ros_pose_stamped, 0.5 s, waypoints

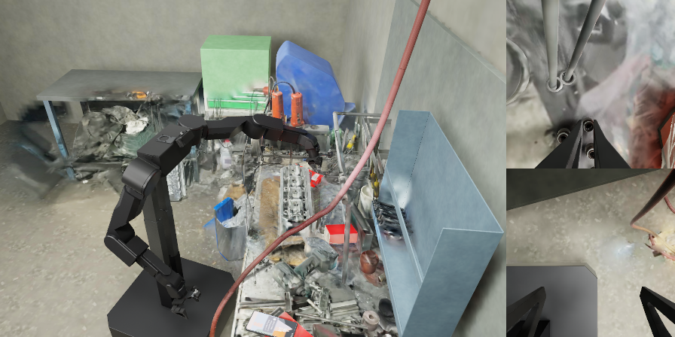R 313 -271 -328, 44 0 -90, 0 -100 0, 99. L 688 541 18, 37 -19 -91, -11 -98 16, 11. Base. Camera 980 -1190 1214, -30 77 -56, 93 36 0
right_pose: {position: {x: 0.3134, y: -0.2714, z: -0.3276}, orientation: {x: 0.974, y: 0.000, z: 0.226, w: 0.002}}
right_gripper: {position: 0.0993}
left_pose: {position: {x: 0.6876, y: 0.5407, z: 0.0184}, orientation: {x: 0.976, y: -0.040, z: 0.195, w: 0.091}}
left_gripper: {position: 0.0109}
base: {forward: 0.0000, left: 0.0000, turn_left: 0.000}

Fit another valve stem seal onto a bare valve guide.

right_pose: {position: {x: 0.3133, y: -0.2712, z: -0.3277}, orientation: {x: 0.974, y: 0.000, z: 0.226, w: 0.002}}
left_pose: {position: {x: 0.6872, y: 0.5394, z: 0.0711}, orientation: {x: 0.977, y: -0.031, z: 0.190, w: 0.094}}
left_gripper: {position: 0.0061}
base: {forward: 0.0000, left: 0.0000, turn_left: -0.001}
